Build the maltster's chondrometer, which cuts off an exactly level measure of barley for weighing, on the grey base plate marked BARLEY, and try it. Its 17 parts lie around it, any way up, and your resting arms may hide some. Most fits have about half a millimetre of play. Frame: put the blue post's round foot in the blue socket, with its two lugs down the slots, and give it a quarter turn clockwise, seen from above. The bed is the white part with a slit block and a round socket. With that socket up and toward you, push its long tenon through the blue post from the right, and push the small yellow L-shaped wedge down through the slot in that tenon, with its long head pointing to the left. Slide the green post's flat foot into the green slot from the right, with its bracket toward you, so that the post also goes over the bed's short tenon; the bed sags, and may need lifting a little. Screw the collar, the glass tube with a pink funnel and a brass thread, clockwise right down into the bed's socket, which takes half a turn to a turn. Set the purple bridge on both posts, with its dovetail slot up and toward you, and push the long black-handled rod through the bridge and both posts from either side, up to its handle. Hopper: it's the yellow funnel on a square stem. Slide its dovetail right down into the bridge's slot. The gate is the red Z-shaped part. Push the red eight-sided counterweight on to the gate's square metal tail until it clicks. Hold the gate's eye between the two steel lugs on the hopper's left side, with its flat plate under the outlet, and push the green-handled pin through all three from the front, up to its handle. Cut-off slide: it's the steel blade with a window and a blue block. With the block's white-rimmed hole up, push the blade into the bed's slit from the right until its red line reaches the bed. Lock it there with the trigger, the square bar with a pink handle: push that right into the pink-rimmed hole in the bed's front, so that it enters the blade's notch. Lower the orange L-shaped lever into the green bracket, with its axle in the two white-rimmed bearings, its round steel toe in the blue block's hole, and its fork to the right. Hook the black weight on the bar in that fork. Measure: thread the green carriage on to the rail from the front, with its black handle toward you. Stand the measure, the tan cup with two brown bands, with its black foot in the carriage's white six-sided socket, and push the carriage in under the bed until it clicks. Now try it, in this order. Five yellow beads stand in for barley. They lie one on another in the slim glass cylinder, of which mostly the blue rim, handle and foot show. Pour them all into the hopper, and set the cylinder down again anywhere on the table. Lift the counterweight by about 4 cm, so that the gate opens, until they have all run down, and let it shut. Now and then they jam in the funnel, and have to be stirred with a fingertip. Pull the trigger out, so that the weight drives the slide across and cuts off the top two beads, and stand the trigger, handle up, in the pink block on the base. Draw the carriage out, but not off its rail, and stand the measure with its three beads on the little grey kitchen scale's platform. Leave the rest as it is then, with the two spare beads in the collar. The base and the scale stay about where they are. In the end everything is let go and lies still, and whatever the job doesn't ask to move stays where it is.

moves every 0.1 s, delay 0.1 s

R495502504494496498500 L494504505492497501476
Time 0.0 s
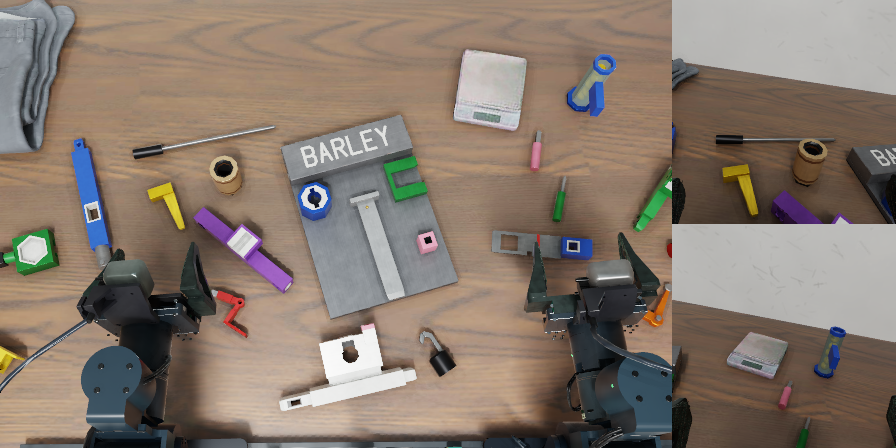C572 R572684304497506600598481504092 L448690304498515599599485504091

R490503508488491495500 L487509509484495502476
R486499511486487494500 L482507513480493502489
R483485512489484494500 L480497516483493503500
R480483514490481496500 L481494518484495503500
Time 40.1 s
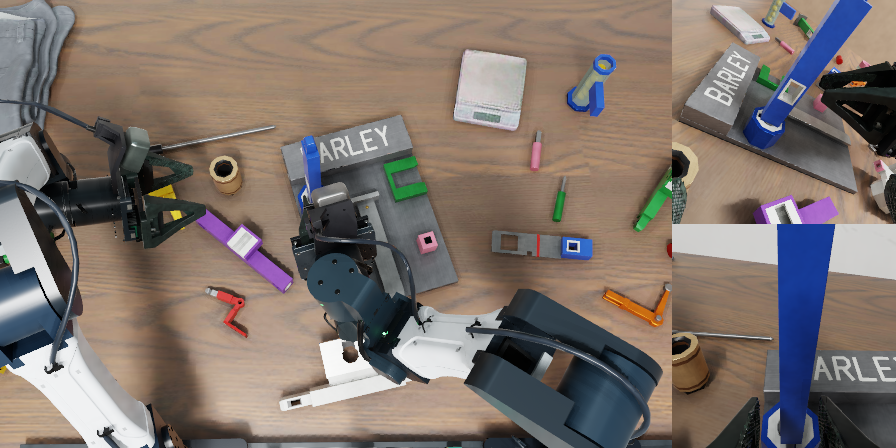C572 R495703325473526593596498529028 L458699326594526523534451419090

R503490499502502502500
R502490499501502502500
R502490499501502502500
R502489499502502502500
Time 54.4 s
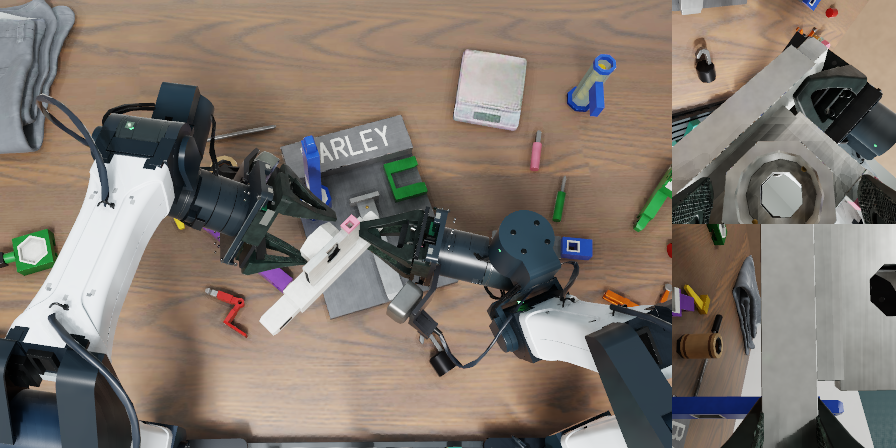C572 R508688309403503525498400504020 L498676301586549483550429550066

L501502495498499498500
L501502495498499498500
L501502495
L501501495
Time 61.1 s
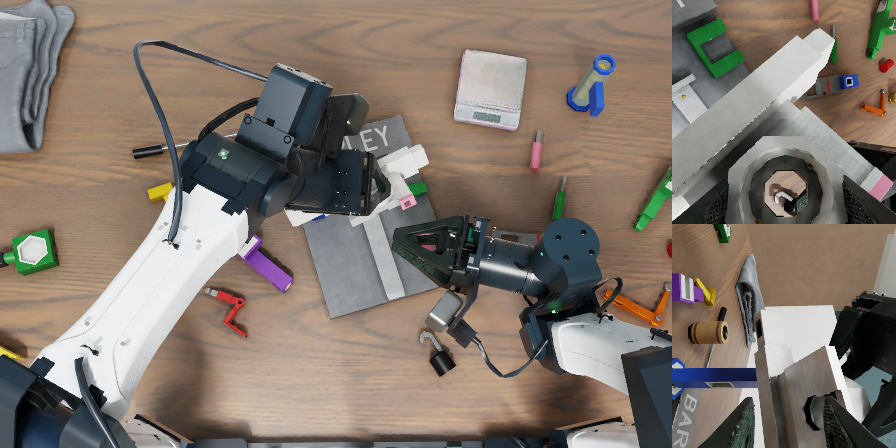C572 R519688306403503525498400504033 L516680320560576526579449468046

L511551525520500521490
L511553524520499522490
L501543516513498518490
L492533509506497515490
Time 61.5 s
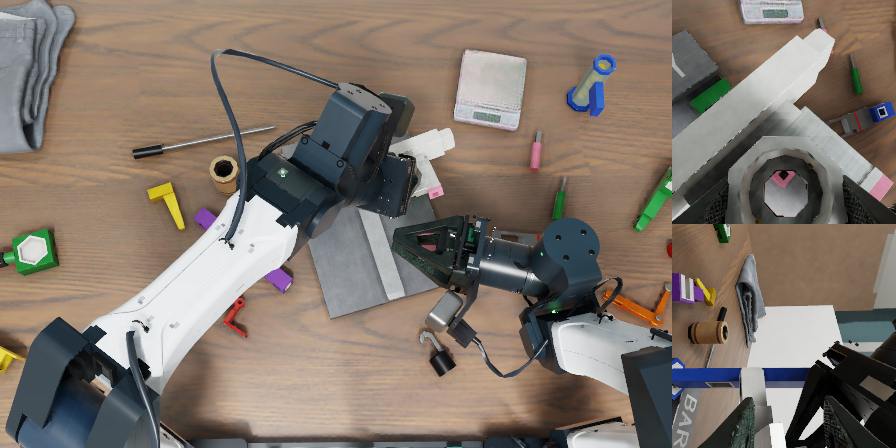C572 R519688306403503525498400504033 L524690326552576539583466456046

L486523507503496511490
L487519507503496509490
L487519507503496509490
L487519507503496509490
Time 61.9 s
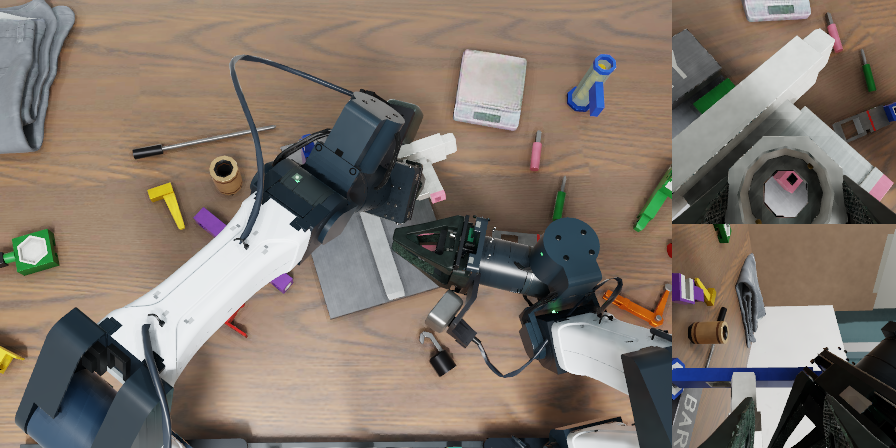C572 R519688306403503525498400504033 L524691326550577540584468456046

L488517506502497508490
L491512506502498506490
L493506506502498504490
R500498501 L493505505502498504490
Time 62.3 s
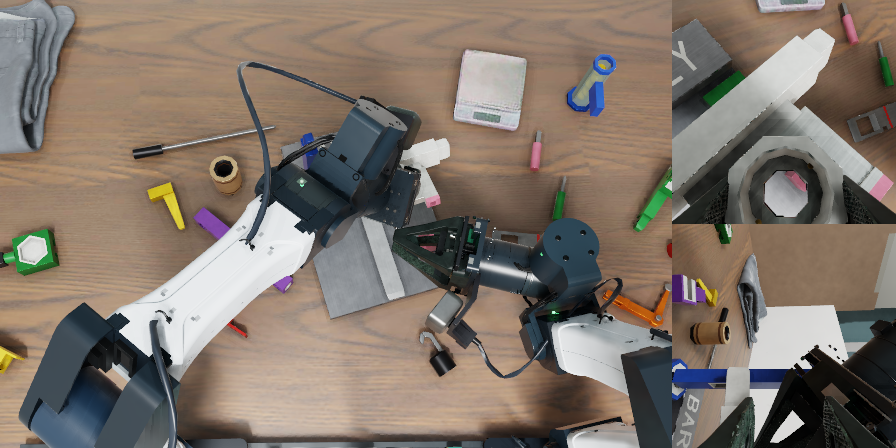C572 R519688306403503525498400504033 L523694326547578541586472457046

R500498501 L493505505502499504490
R500498501 L494504505502499503490
R500497501 L494504505501499503490
R500497501 L494504505501499503490
R500497501 L494504505501499503490
R500497501 L494504505501499503490
R500498501 L494503505501499503490
R500498501 L494504505501499503490
R500498501 L494503505501499503490
R500498501 L494503505501499503490
R500498501 L494503505501499503490
R500498501 L494503505501499503490
R499504495 L494503505502499503490
R499508490 L494503505502499503490
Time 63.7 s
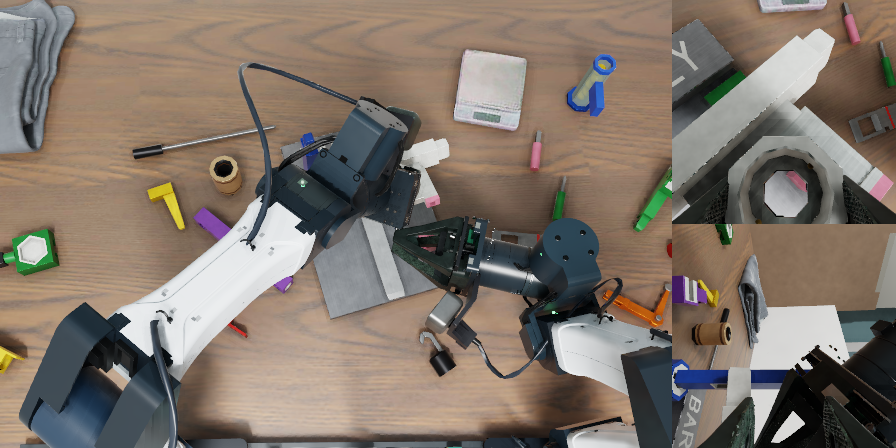C572 R519687305403502525499400501033 L523695326546579541586473457046

R499516487 L494502505501499503490
R500519489495500499500 L495501505
R499523489492500498500 L496497505
R499524489492500498500 L497494505
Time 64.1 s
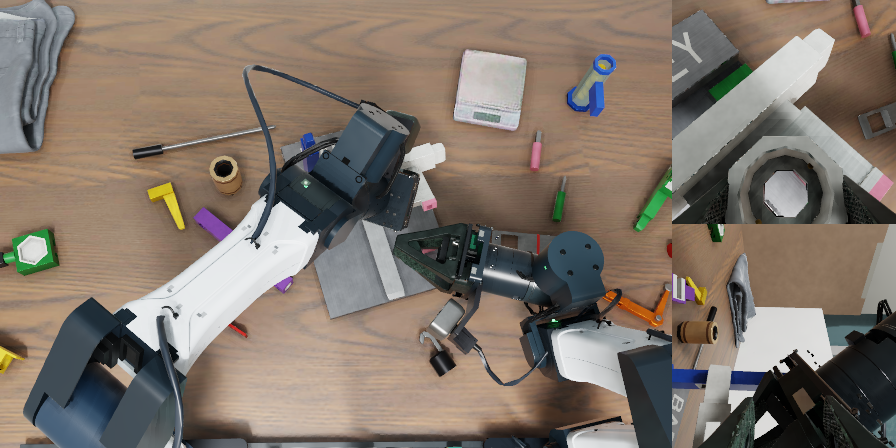C572 R520687304403500525499400498033 L522697326544580541587474457046

R499523489493500498500 L497494505
R499524489493500498500 L497494505
R499523489493500498500 L497494505
R500523488493500498500 L497494505
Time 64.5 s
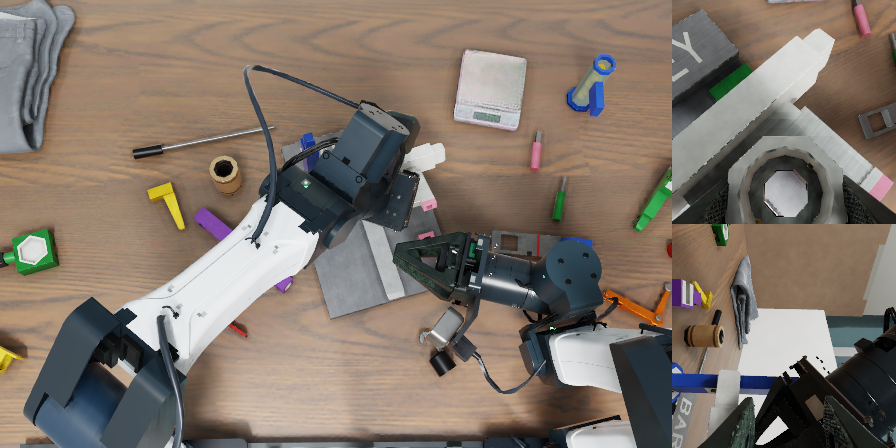C572 R520690301403500525499400498033 L522697326544580541587474457046

R500521490493500498500 L497494505
R499519492493500498500 L497494505
R499517494493500498500 L497494505
R499515494493500498500 L497494505
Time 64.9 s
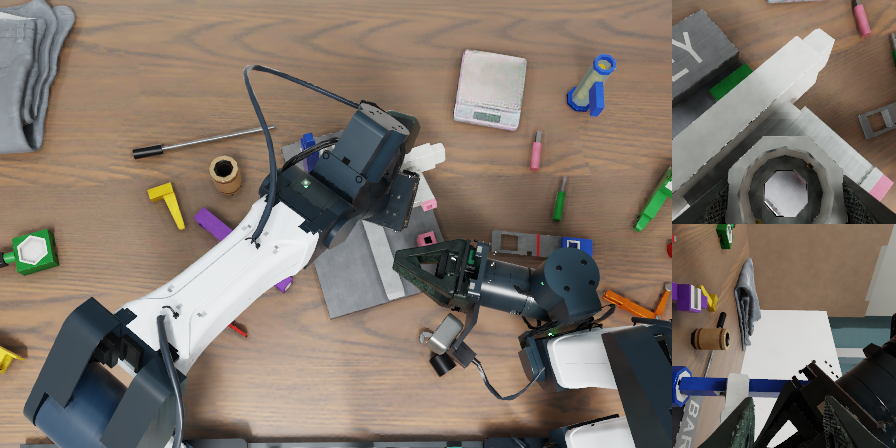C572 R520691300403500525499400498033 L522697326544580541587474457046

R499515494493500498500 L497494505
R499515494493500499500 L497494505
R500513495494500499500 L497494505
R500508497496501499500 L497494505
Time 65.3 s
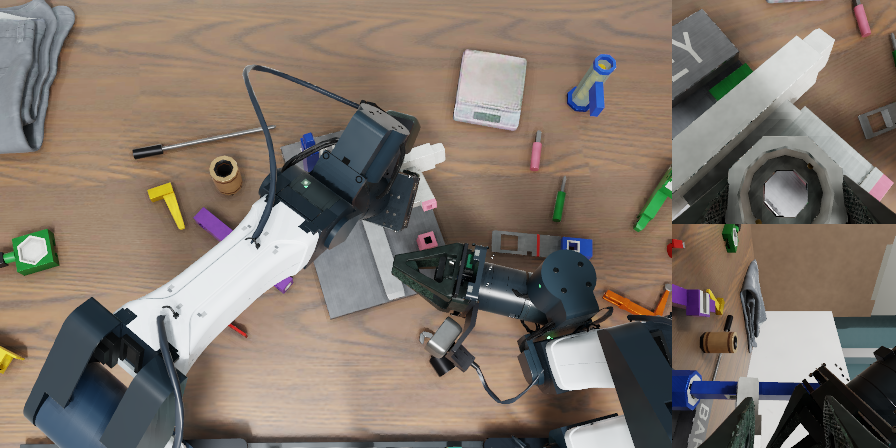C572 R520694299403503525498400503033 L522697326544580541587474457046

R500502499 L497494505
L497494505
L497494505
L497494505
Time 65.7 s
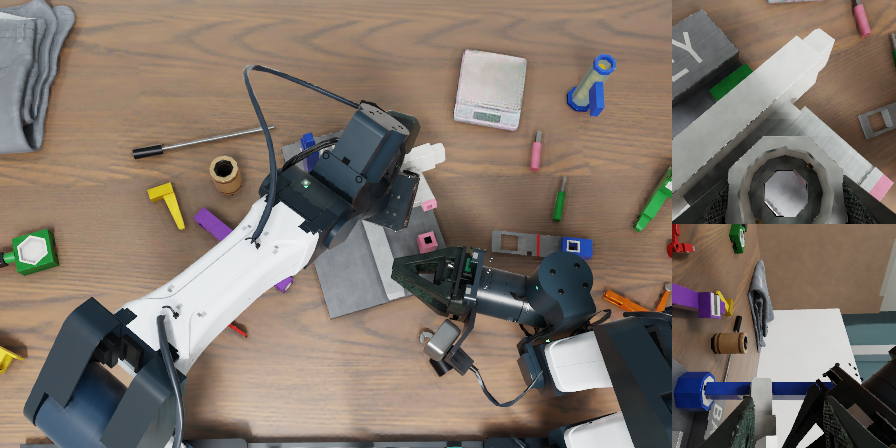C572 R520695299403504526498400505033 L522697326544580541587474457046

L497494505
L497494505
L497494505
L497494505
L497494505
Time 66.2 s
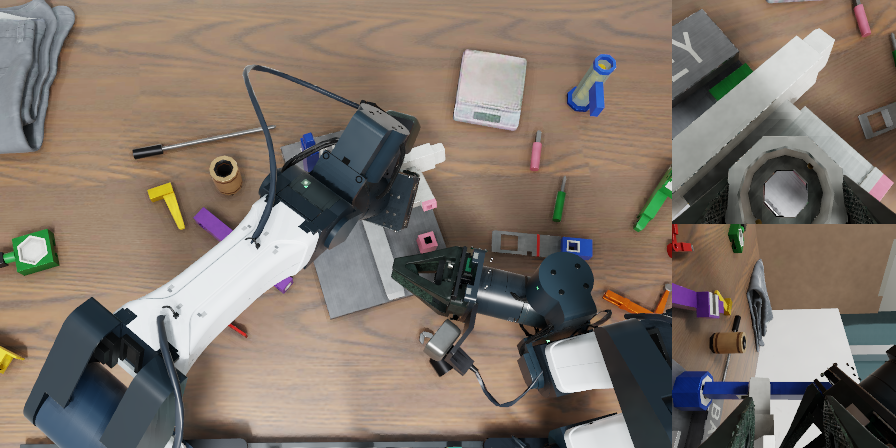C572 R520695299403503526498400504033 L522697326544580541587474457046

L497494505
R510502500493503500500 L497494505
R520503499486506500500 L497494505
R525501501482508501500 L497494505
R525498503482508502500 L497494505
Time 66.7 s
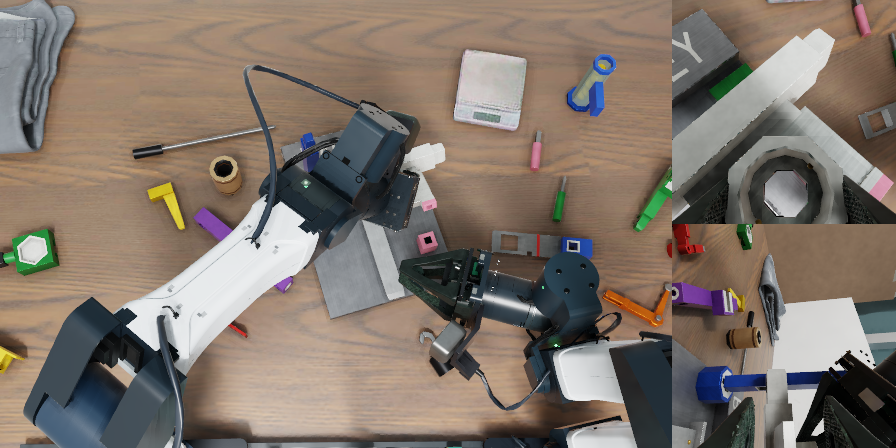C572 R524697299405509531497402519033 L522697326544580541587474457046

R521498505480507503540 L497494505
R519497507480506503540 L497494505
R516494512480505504537 L497494505
R514487518483504505519 L497494505
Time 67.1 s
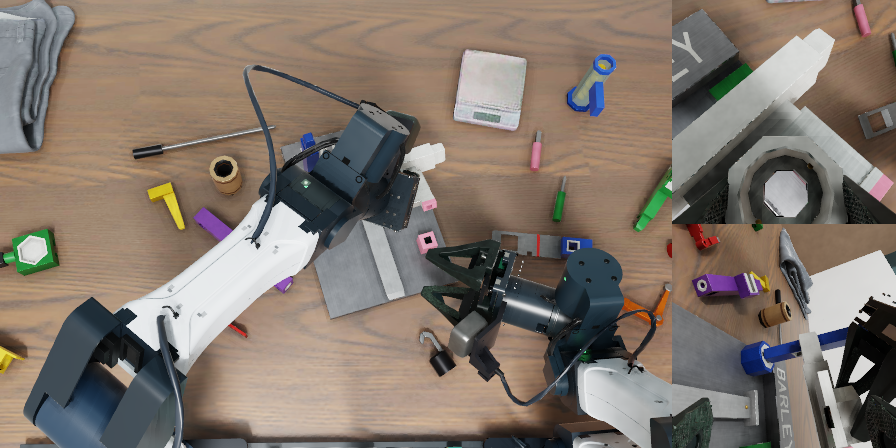C572 R532700299409519537502413550086 L522697326544580541587474457046

R512484522484503506509 L497494505
R512484523483503507500 L497494505
R511485524482502508500 L497494505
R510487524481502508500 L497494505
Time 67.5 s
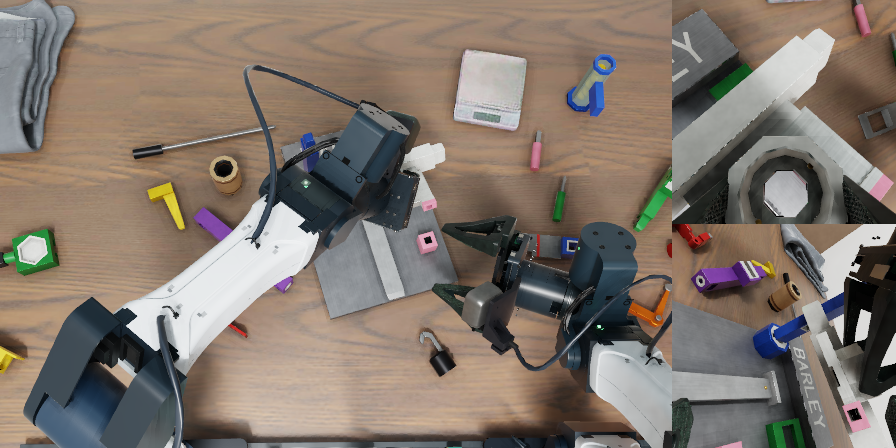C572 R535699304410523537508425566090 L522697326544580541587474457046

R509488524480502508500 L497494505
R509487524480502508500 L497494505
R509487525480502509500 L497494505
R510488525480501510500 L497494505
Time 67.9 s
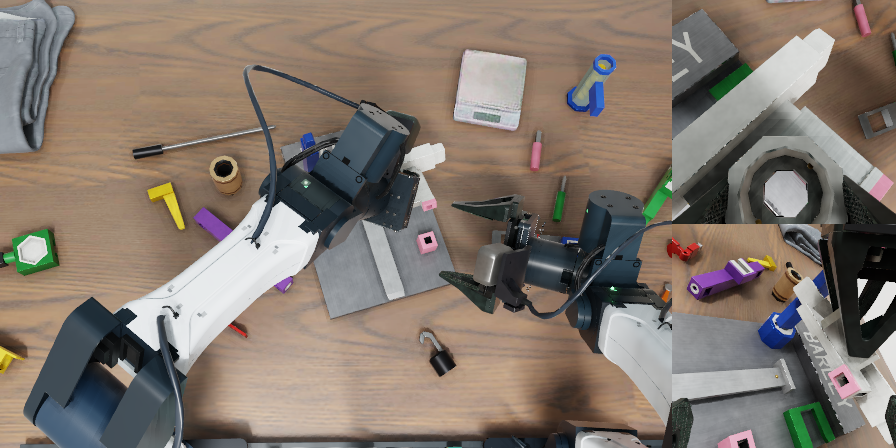C572 R538698310410528534515446583090 L522697326544580541587474457046

R510488524480501510500 L497494505
R510488524481502510500 L497494505
R509487524482502510500 L497494505
R510488523480502511500 L497494505
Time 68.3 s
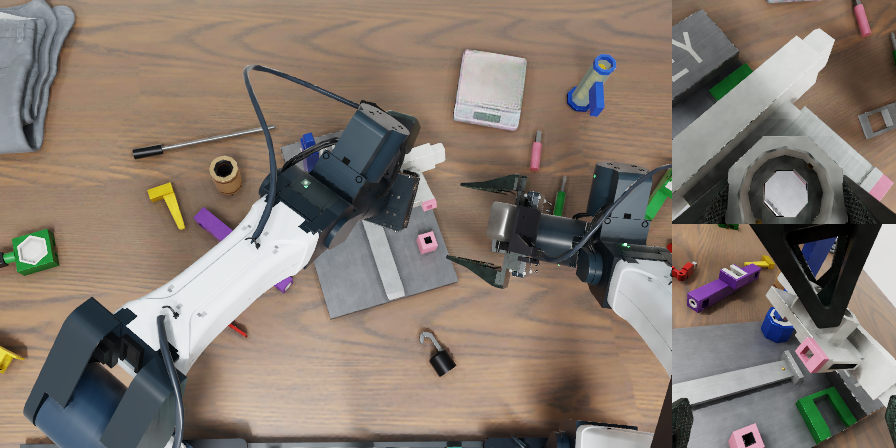C572 R540698315409530530521470593090 L522697325544580541587474457046

R511489523480503511500 L497494505
R511489523481503511500 L497494505
R511489522481503511500 L506502508509500503490
R511490522481503511500 L515510511516501507490
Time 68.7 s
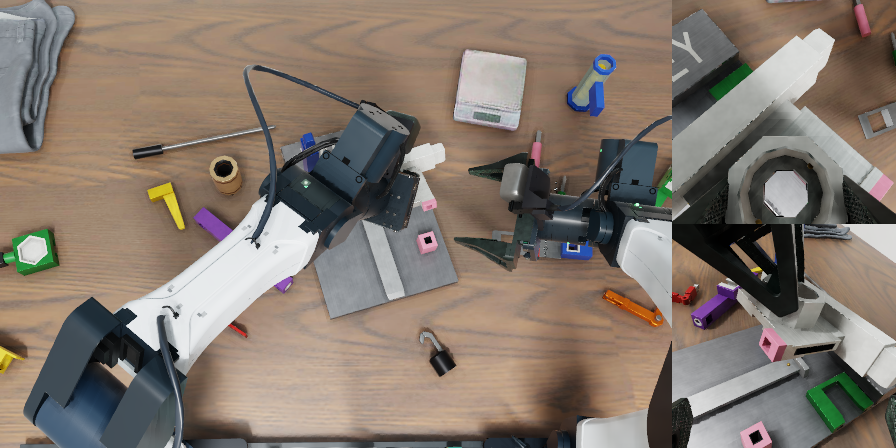C572 R543697320408530525526498597090 L522697326543580542587475457046

R511490522482504511500 L519517515519501510490
R511490521484504511500 L517516516518501510490
R509490518488503510500 L510510512513500508490
R509491519487503510500 L511510500508500506490
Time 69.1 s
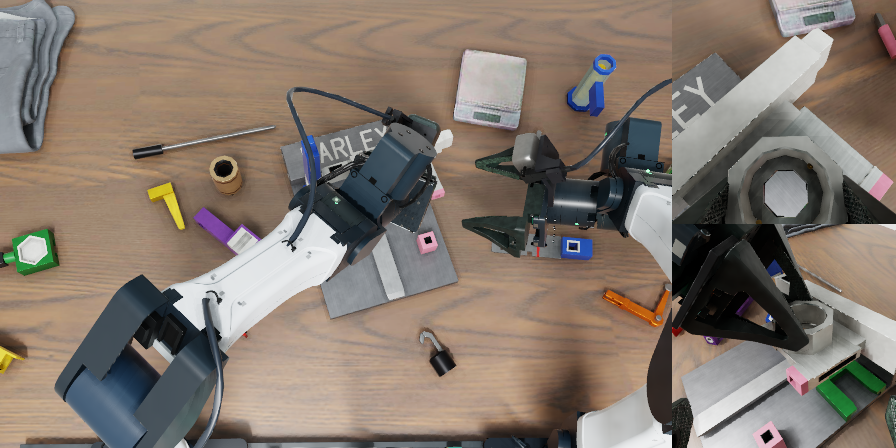C572 R545696324407530523529521593090 L525704334532573560589497455046

R509491520486503511500 L517509495506502503490
R509492518490503509500 L517506492503503500490
R509492517491503509500 L510505490500502498490
R508492516491503509500 L506501489498502496490
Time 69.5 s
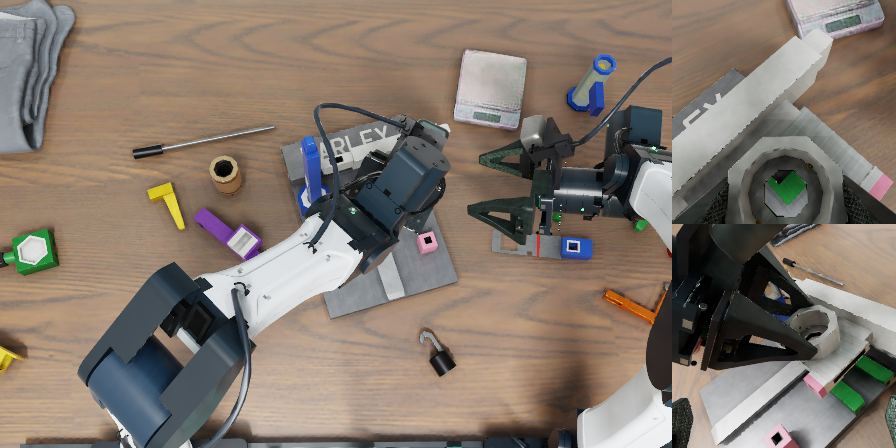C572 R546696326406528520530538588090 L526707336526570566589509455046

R508493518491503509500 L506500488498502495490
R507494515494503507500 L506497488497502494490
R506493513498502506500 L506494488497503493490
R505493511501502505500 L506491487497503492490
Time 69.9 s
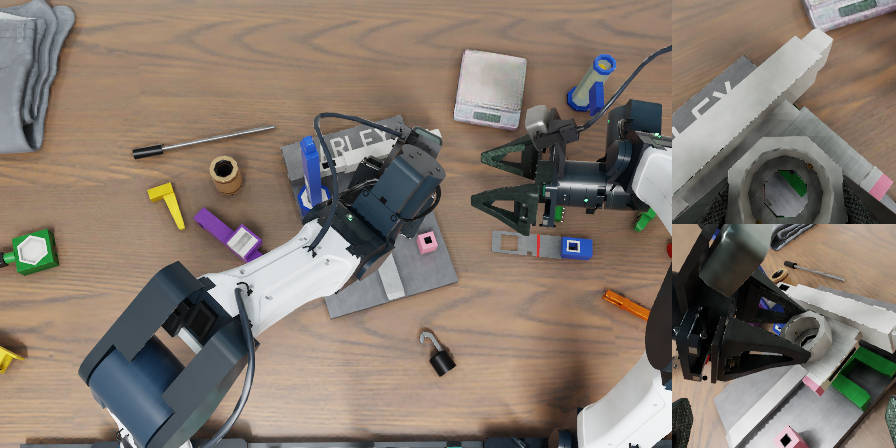C572 R547696328405527519530547583090 L524710335524571567589512455046

R505494511502502505500 L507489487497503491490
R505494510502502504500 L508487488497502491490
R505494510502501504500 L509487489497501490490
R504495509502501504500 L509487490496501490490
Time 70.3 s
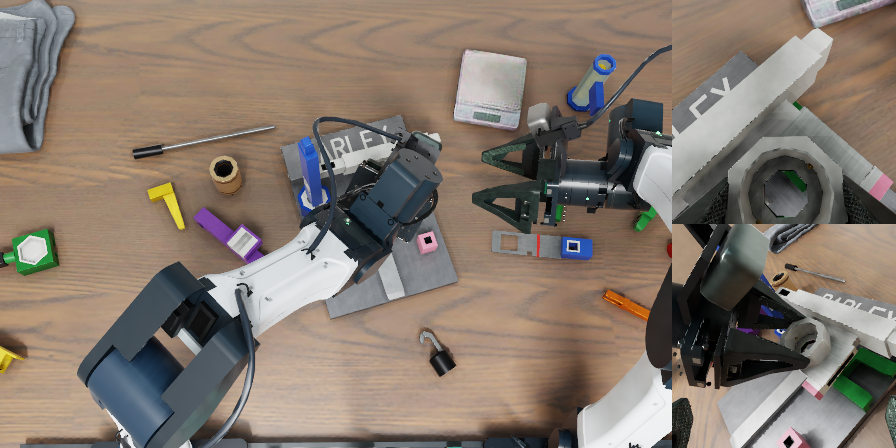C572 R548695329405525520530548582090 L523710335525570567588513454046

R503497506502501503500 L509486489496501490490
R501498502 L509486490496501490490
L508488491497501491490
L507492493497501493490
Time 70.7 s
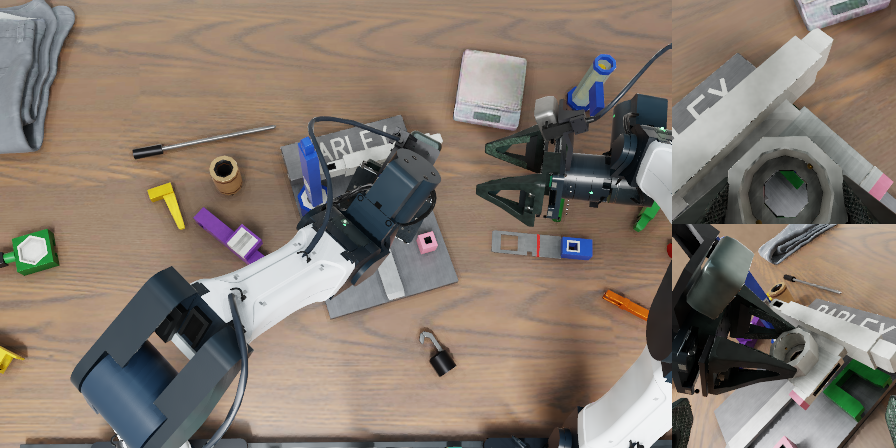C572 R548694330405522521529548583090 L524707333528570566588508454046

L507497495498501496490
L506499496498501498490
L505500498
L503499500
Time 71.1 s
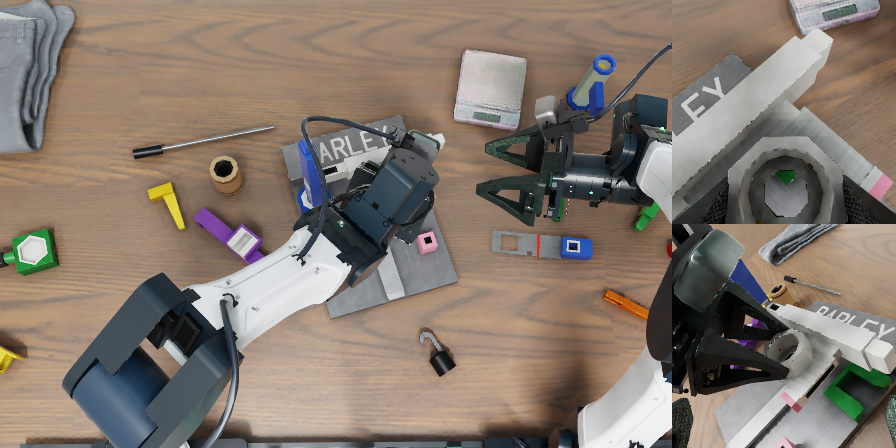C572 R548694330405522521529548583090 L524708332530571564589504454046

L502498501
L502498502
L502498502
L502498502
L502497502
L502498502
L502498502
L502498502
L502498501
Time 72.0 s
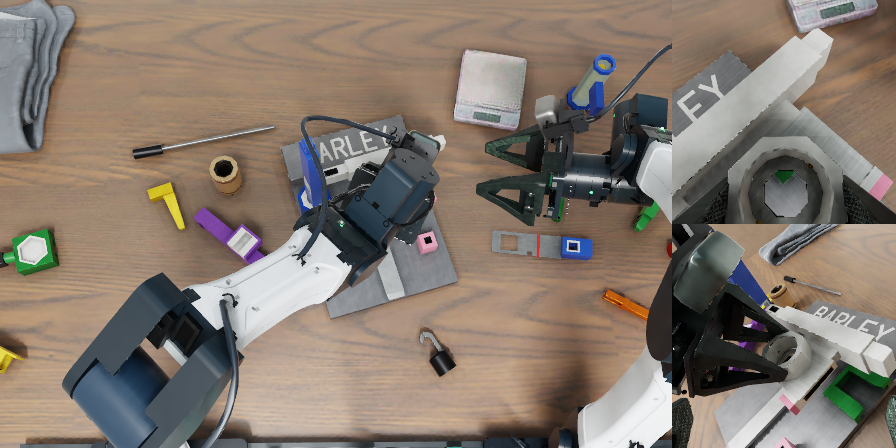C572 R548694331405522521529548583090 L525707332530571564589504454046

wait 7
L500500499500501500490
L501500496499502499490
L502499494499503499490
L502498492498503498490
L500498492498503498490
L497498493498503498490
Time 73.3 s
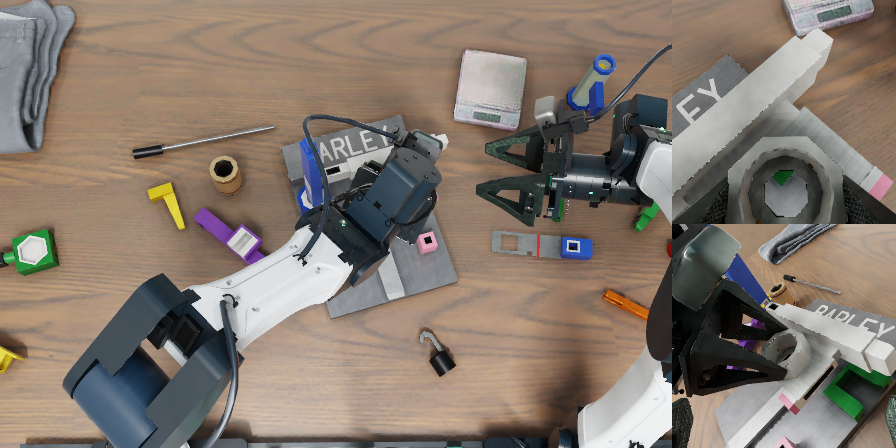C572 R548694330405522521529548583090 L525707332530571564588504453046

L497497494499502498490
L497497494499502498490
L496498494
L496498494
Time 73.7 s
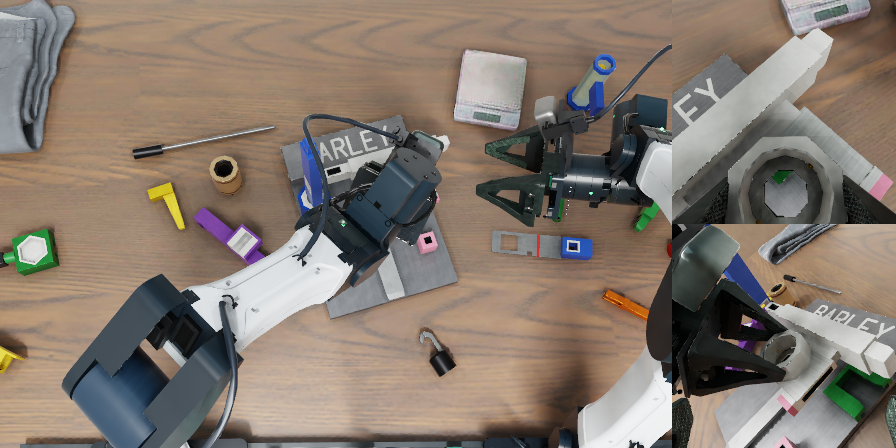C572 R548694330405522521529548583090 L526706332531570564588504453046

L496498494
L496499494
L496500495
L497503496
L498504498
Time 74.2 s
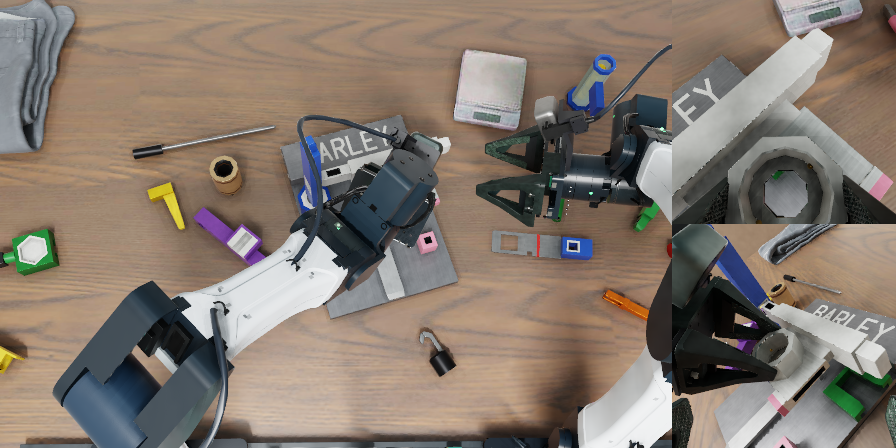C572 R548694330405522521529548583091 L525706330533571562587502451046

L499502500
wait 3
L499500502
L498500502
hold
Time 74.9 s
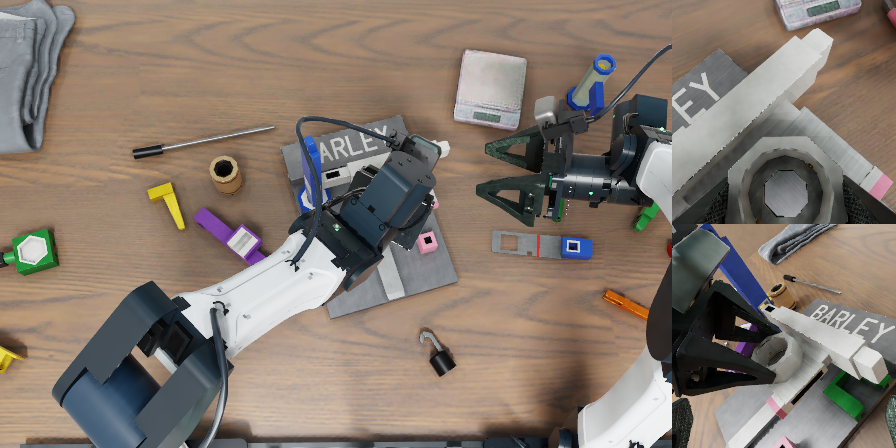C572 R548694330405522521529548583091 L525706330534571562587502451046

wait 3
L498500499
L497499498
L496500498
L495500498
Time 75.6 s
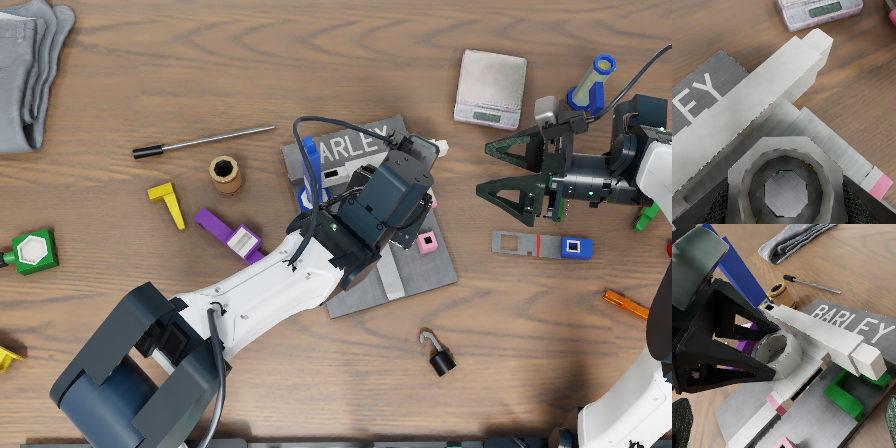C572 R548694330405522521529548583091 L524706330534571562587502451046

L496501499
L498501499
hold
hold
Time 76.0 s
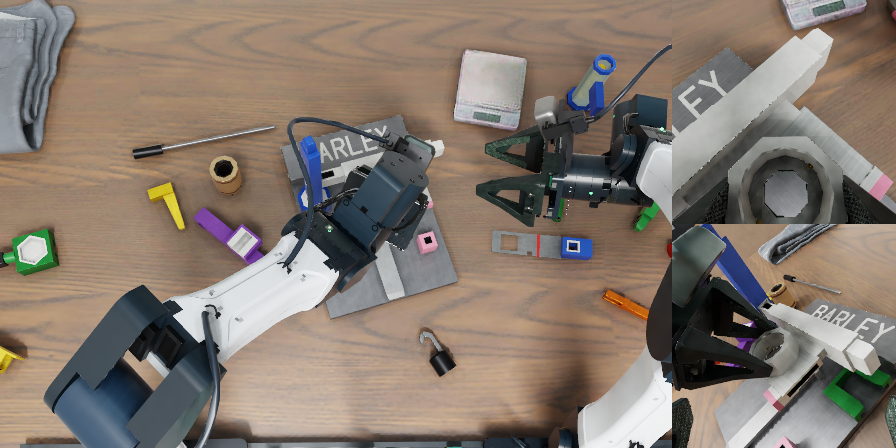C572 R548694330405522521529548583091 L523706330533571563587502451046

hold
L495501498
L490501497
L486502496
L484503496
L484504498499498502490
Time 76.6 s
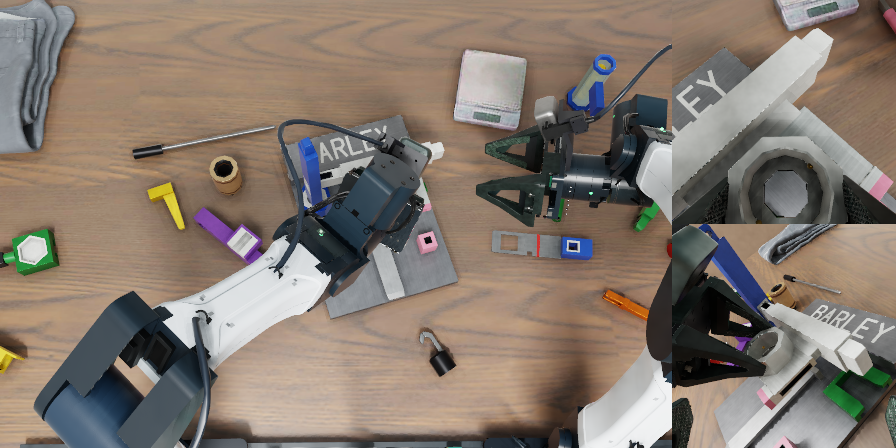C572 R548694330405522521529548583091 L522705328538569561585500447046

L481505499499496503490
L479505500499494503490
L476505500499493503490
L476506501499492504490
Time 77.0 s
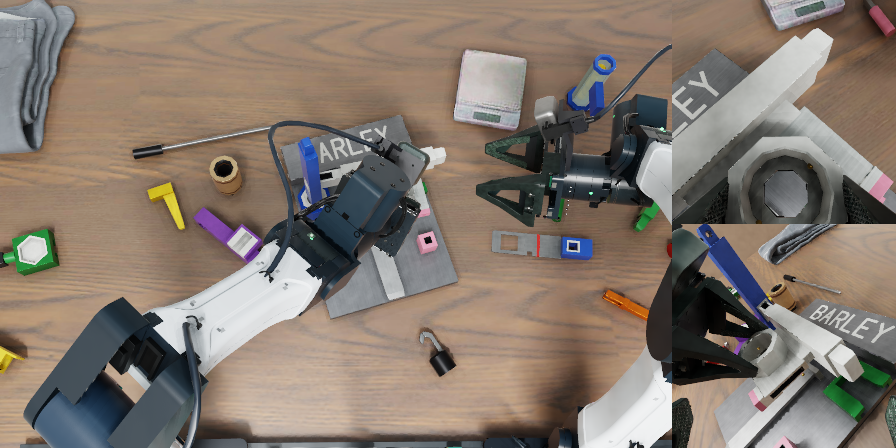C572 R548694330405522521529548583091 L522705327542568560583499444046

L474506501499491504490
L473506502499490504490
L472507503499489505490
L470507503499488505490
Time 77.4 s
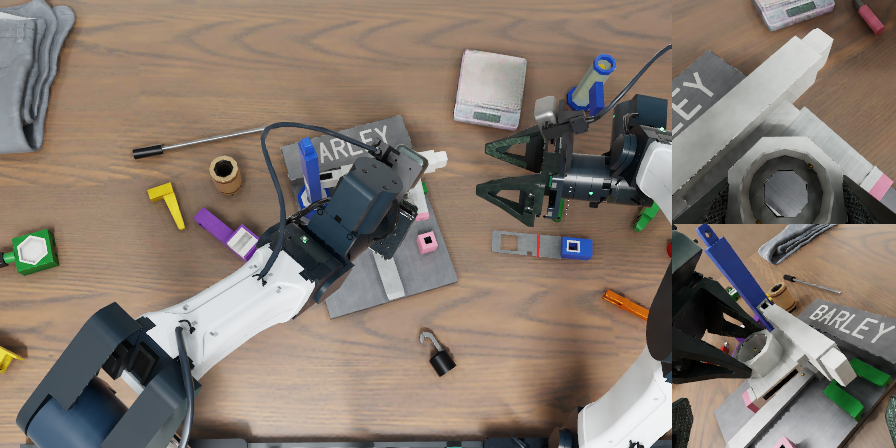C572 R548694330405522521529548583091 L522704326544568559581499441046

L470507504499487505490
L471507505498486505490
L471507506499486506490
L471507506499486506490
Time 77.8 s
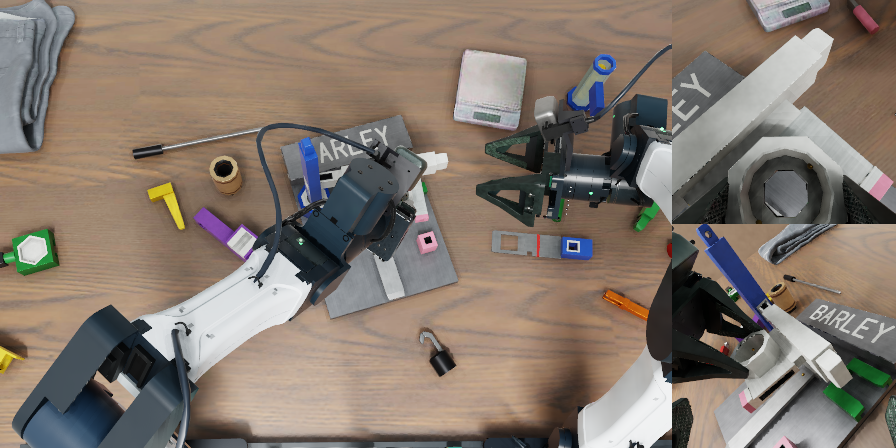C572 R548694330405522521529548583091 L522704325546567558580498440046

L471507506499486506490
L472507506499486506490
L471507506499486506490
L471507506499485506490
L472507506499486506490
L471507506499485506490
L471507506499485506490
L471507506499485506490
L471507507499485506490
L500500500500500500490
hold
L498502500
L498502500
L497504501499496502490
L497505503498494503490
L496507505497492504490
L495508508497489505490
L494509511497487506490
L492510513497485507490
L491511514497483507490
